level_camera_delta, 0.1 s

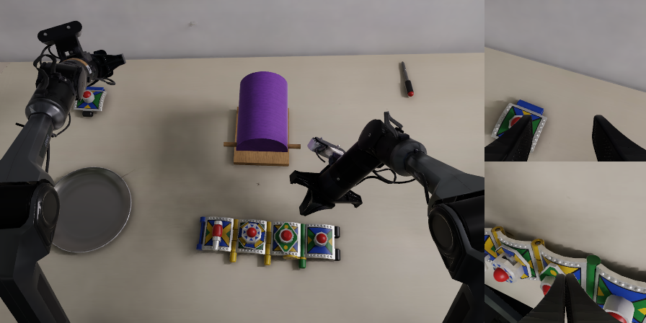R 111 806 271, -51 82 -27, 86 50 -14, 0. L -345 699 565, -14 69 71, 96 -7 26, 47. Camera 872, -2 90 43, 100 3 0

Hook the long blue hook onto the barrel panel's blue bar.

R500500500 L478541492492498502501
